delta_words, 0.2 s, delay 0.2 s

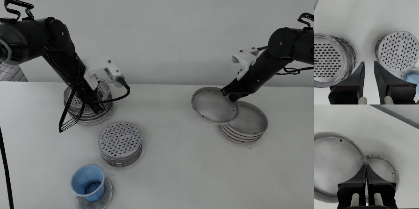R 249 384 420, -13 95 28, 90 -1 44, 2. L -155 373 360, 21 97 14, 55 1 -84, 17. Camera 496, 2 71 70, 100 -3 0

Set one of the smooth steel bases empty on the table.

R left 54 down 4 away 11 tipaway 1 ccw 6 close 2 L tipaway 0 close 1
